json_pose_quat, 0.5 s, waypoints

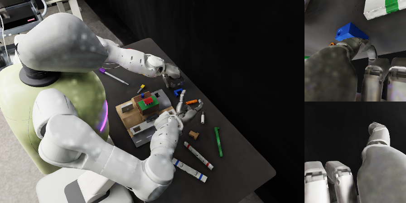R 568 -109 167, 60 79 10, -65 41 64, 95, tips -55 -39 202, -54 -149 200, -20 -74 103, 1 -77 96, 20 -84 87. L 636 71 33, 21 -25 -94, 98 1 21, 0, tips -37 89 190, -37 95 190, -20 74 102, 0 76 96, 18 82 86. Camera 68 -598 1023, 30 52 -80, 86 -50 0
{"right": {"position": [0.568, -0.109, 0.167], "rotation": [0.511, -0.077, 0.666, 0.538], "gripper": 0.095, "thumb": [-0.055, -0.039, 0.202], "index": [-0.054, -0.149, 0.200], "middle": [-0.020, -0.074, 0.103], "ring": [0.001, -0.077, 0.096], "little": [0.020, -0.084, 0.087]}, "left": {"position": [0.636, 0.071, 0.033], "rotation": [0.166, 0.705, 0.690, -0.015], "gripper": 0.000, "thumb": [-0.037, 0.089, 0.190], "index": [-0.037, 0.095, 0.190], "middle": [-0.020, 0.074, 0.102], "ring": [0.000, 0.076, 0.096], "little": [0.018, 0.082, 0.086]}}

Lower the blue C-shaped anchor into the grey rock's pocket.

{"left": {"position": [0.636, 0.071, 0.025], "rotation": [0.166, 0.705, 0.690, -0.014]}}
